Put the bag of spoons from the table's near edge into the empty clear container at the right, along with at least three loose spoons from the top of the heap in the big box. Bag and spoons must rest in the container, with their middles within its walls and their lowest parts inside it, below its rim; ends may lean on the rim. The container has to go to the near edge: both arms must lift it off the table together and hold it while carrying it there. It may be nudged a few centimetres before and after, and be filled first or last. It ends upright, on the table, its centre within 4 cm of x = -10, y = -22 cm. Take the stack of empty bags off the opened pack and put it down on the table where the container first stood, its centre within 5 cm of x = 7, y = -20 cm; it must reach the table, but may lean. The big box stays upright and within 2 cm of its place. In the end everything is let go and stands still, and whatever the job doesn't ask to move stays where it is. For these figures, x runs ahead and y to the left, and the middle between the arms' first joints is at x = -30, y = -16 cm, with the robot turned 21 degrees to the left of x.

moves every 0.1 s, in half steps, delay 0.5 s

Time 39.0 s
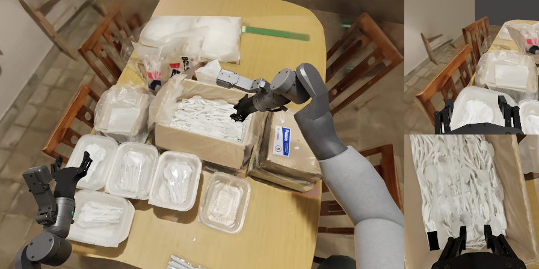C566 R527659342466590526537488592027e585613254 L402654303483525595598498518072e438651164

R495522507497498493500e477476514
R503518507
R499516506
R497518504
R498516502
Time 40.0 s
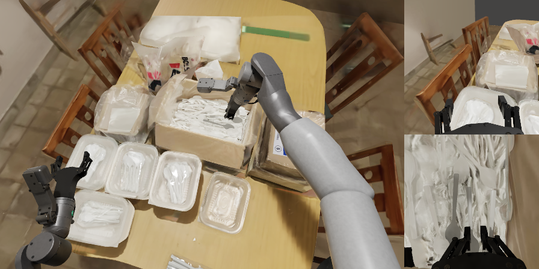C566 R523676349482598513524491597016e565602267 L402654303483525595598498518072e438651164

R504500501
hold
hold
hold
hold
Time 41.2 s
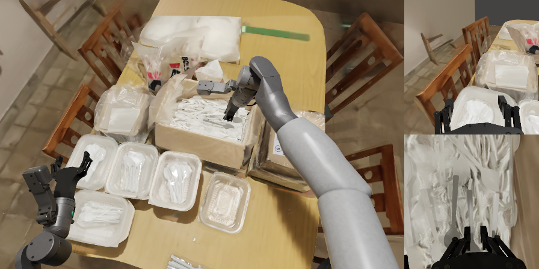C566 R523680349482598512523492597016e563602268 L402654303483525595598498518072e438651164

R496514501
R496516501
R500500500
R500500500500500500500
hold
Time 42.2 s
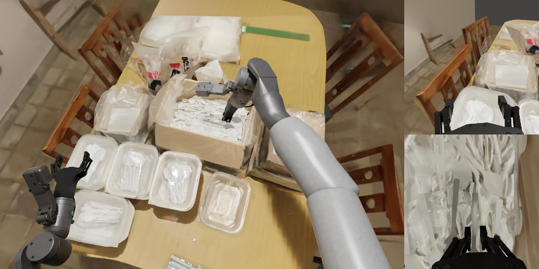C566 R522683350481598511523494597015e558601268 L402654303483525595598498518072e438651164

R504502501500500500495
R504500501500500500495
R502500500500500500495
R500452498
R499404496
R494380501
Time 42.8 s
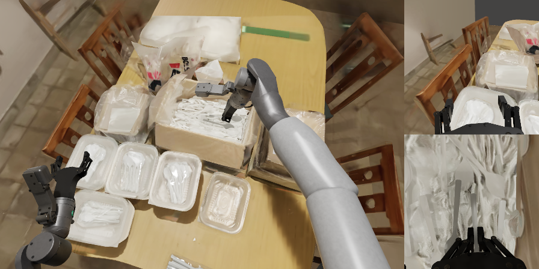C566 R521683349480598510522494597006e558601268 L402654303483525595598498518072e438651164

R492380501
R496428501
R497476504
hold
Re504490501
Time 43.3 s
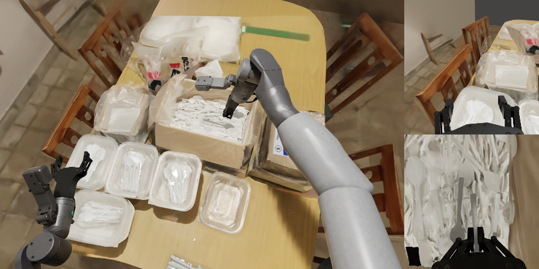C566 R521674348481598509523495597006e563599268 L402654303483525595598498518072e438651164

Re504490501
R508498503
hold
hold
hold
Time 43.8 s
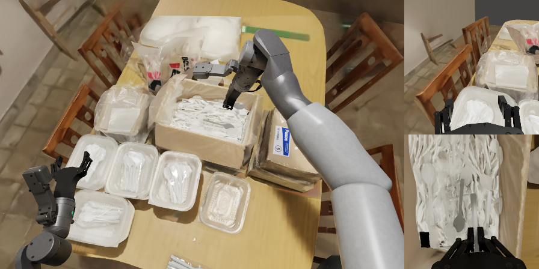C566 R520660348480597510522495597006e567594269 L402654303483525595598498518072e438651164

hold
hold
hold
R493492472500488500495
R483484444500476502495
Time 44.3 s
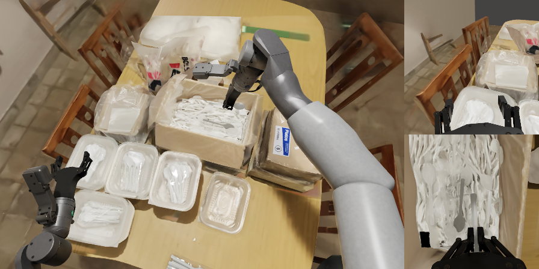C566 R520660348480598510522494597006e567593270 L402654303483525595598498518072e438651164

R482486440498474502495
R482488440498472502495
R483484434498470502495
R488484443498474502495
R490488441500474502495
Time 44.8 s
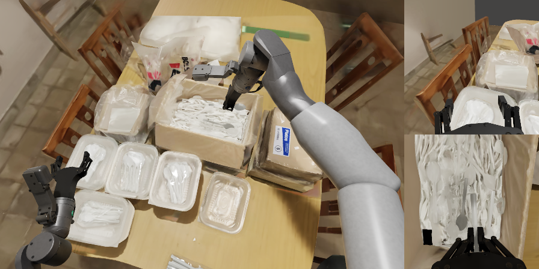C566 R519658345480597509517494598006e570592269 L402654303483525595598498518072e438651164

R492490432500470502495
R493494438498472502496
R497496438498474502495
R498496431497472504495
R499498437498474502496
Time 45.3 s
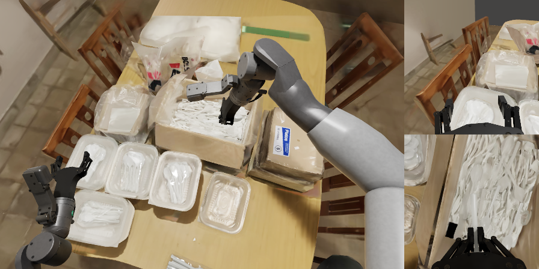C566 R515654330476597502493496600006e581590266 L402654303483525595598498518072e438651164

R501506437498472502496e526476488
R500510429497468504496e527476486
R506508444500476500495
R501518445500474502496
R501530439497468504495
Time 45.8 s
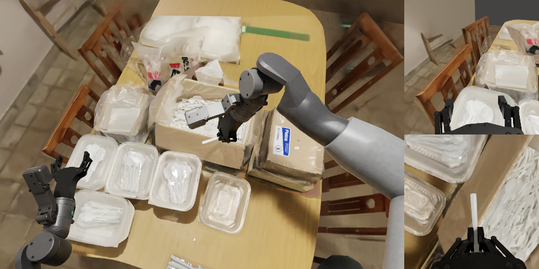C566 R514653313474596494469497595006e590587263 L402654303483525595598498518072e438651164

R503530448496476501496
R502536454498478502495e507488497
R503546450500472502496e502486498
R506542454498474500495
R502542456498474502496
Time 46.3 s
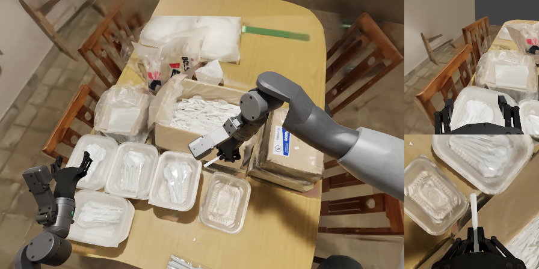C566 R514656298473595486446497584006e595584260 L402654303483525595598498518072e438651164

R500550451497470504496
R500546451496474501496
R500550453498476502496e489502506
R498556453498474502496e486502508
R504556454498476500496
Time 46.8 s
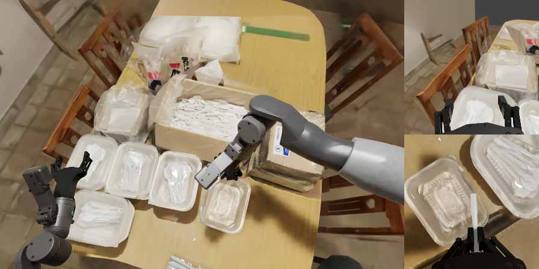C566 R515666287476595479429497570006e596584259 L402654303483525595598498518072e438651164

R501552470498486502496
R502548480498492500496
R500542490
R500534490498496500496
R501528492
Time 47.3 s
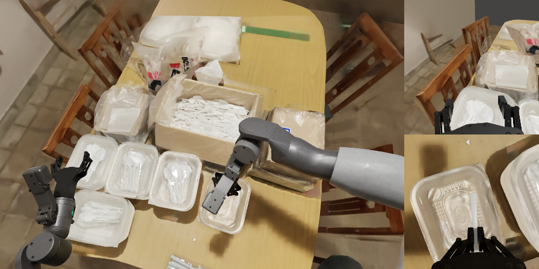C566 R515679276479594473414496552006e594586260 L402654303483525595598498518072e438651164

R501522494
R499518494
R499514494
R499512496
R499514496e491496506
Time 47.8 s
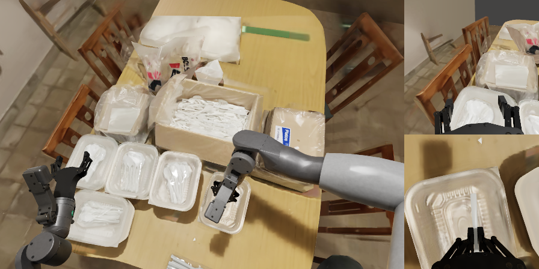C566 R515689272481594471412496547006e592590261 L402654303483525595598498518072e438651164

R499514496e491496506
R500512498
R498506500
R500504498
hold
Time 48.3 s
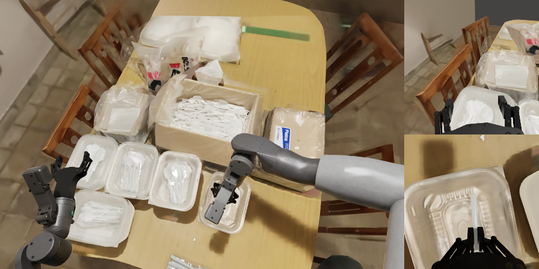C566 R515693272481594471412496547006e591591261 L402654303483525595598498518072e438651164

hold
hold
hold
R498498498500498500514
R498496498500498500511
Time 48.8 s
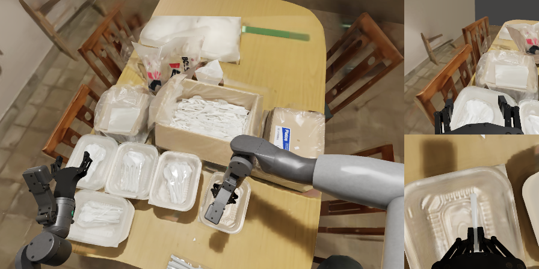C566 R516694272481594470412496546006e590591262 L402654303483525595598498518072e438651164

R499454506500516498507
R500414514501532496500
R493400537502536498500
R491406549502538498500
R492412559503538496500
R493414564503538496500
R492414570502538498500
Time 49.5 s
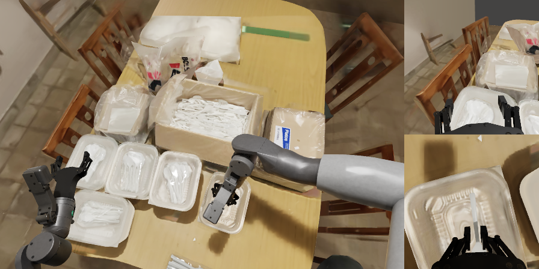C566 R516689272480594472416498553016e591589261 L402654303483525595598498518072e438651164

R493416572502538498500
R492428578503538496500
R490438579503538496500
R490458578503534496500
R491474574500530498500
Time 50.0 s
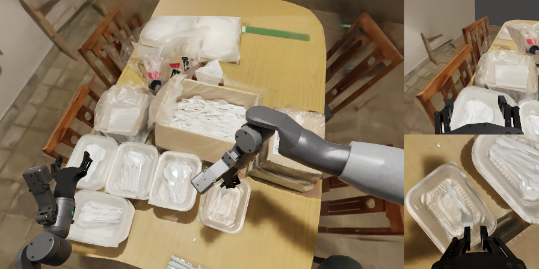C566 R514667285475595480440501580016e596581259 L402654303483525595598498518072e438651164

R493484562500526498500e469480517
R495494562500526498500e467480516
R498502571501526496500
R499504565501524496500
R502516559501526496500
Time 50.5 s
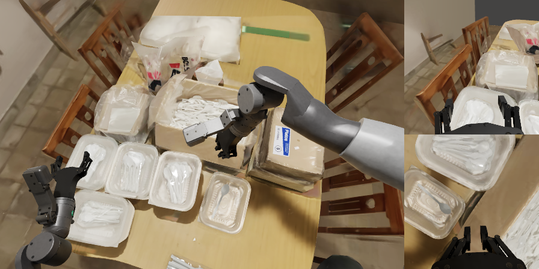C566 R513653305474596490469501595016e592577262 L402654303483525595598498518072e438651164

R503528562501530496500
R503528549500526498500
R507536542500524498500
R511548543500526498500
R511550539498526498500
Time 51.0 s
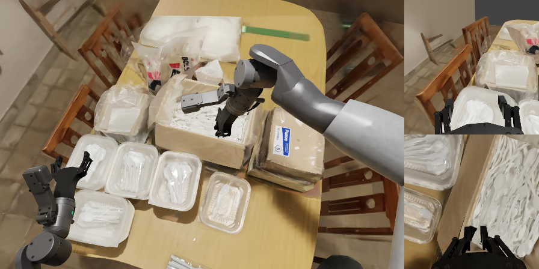C566 R512653321475597497493501600016e583575266 L402654303483525595598498518072e438651164

R511550530498522498500
R506546525500518500500
R504542521500516500500
R503534517498512500500
R502526513498510500500
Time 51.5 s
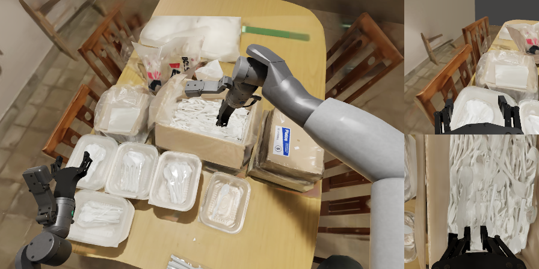C566 R514661334477597504515500599016e576579269 L402654303483525595598498518072e438651164

R499514506
R498512502
R494514501
R494516501
R494514501
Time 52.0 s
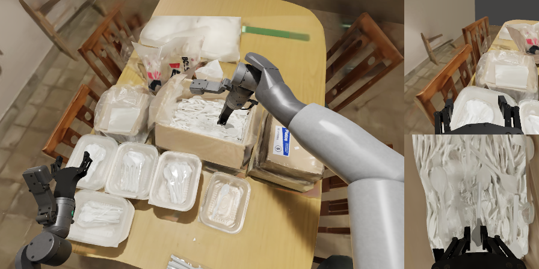C566 R517672341480598507530500595016e570586270 L402654303483525595598498518072e438651164

R496512501
R494512501
R494512501
R496506499
hold
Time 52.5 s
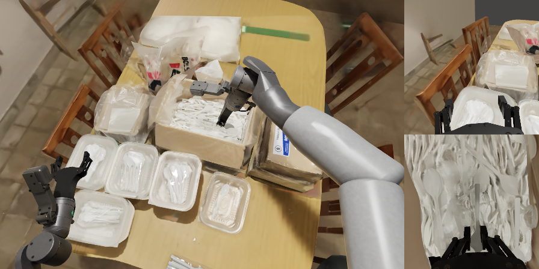C566 R516677342480598507533500595016e567589270 L402654303483525595598498518072e438651164

hold
hold
hold
hold
hold
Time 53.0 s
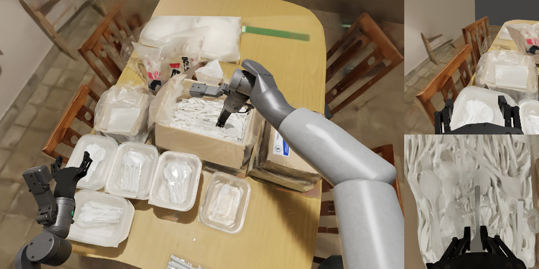C566 R516679342480598507533500595016e565590270 L402654303483525595598498518072e438651164

hold
R500504502500506500500
R501510504500510498500
R499512504500510498500
R498512502
R498514502
R498514502
R496514499
R496514501
R496514501
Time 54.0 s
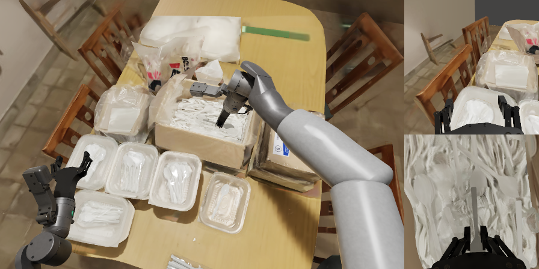C566 R516681343481598508538499592016e565591270 L402654303483525595598498518072e438651164

R500500500
R500500500
R500500500
hold
R500502500500500500493
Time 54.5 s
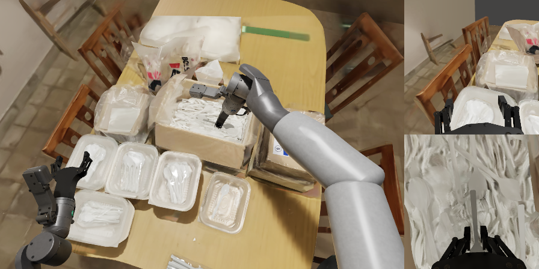C566 R515683343481598509539499592016e563593270 L402654303483525595598498518072e438651164

R500506500500500500493
R500506500500500500488
R500504500500500500492
hold
hold
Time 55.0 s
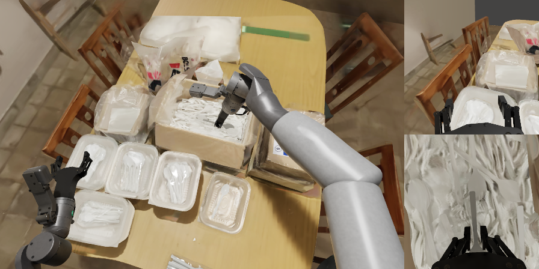C566 R515683344481598508539500592014e562593270 L402654303483525595598498518072e438651164

hold
R498452500
R496402499
R495376507
R495380507
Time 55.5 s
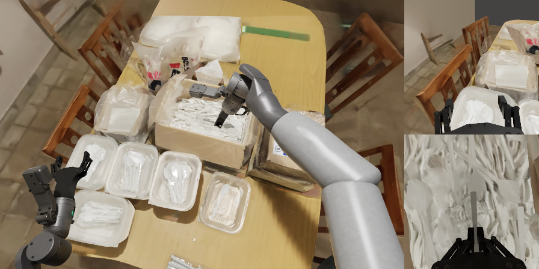C566 R515684344481598509539500592005e562593270 L402654303483525595598498518072e438651164

R497428506
R499474504
R504498499
hold
hold
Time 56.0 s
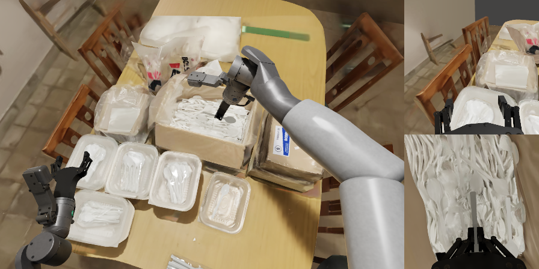C566 R514666343481598508539500592006e566585271 L402654303483525595598498518072e438651164

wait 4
R492486474500486500496
R485472449500470502496
R487476459502476502496
R489478457502476502496
R487476445500466502496
R491480460500476502496
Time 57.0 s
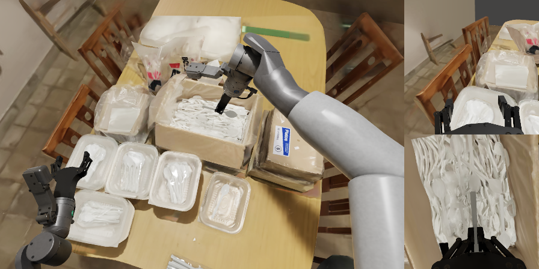C566 R514660343481598508537500593005e568580271 L402654303483525595598498518072e438651164

R497484457502476502496
R501486439501468504496
R498490455500478502496
R504494456500476502496e522480490
R507496438499466504496e531478485
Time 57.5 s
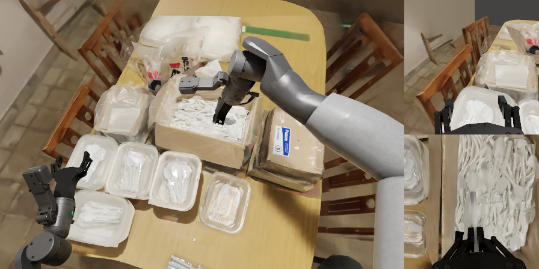C566 R511654331477597503514500599005e576576269 L402654303483525595598498518072e438651164

R510496457500478500496
R508500455500478500496
R509502439499468504496
R508502453500478502496
R508510455500476502496
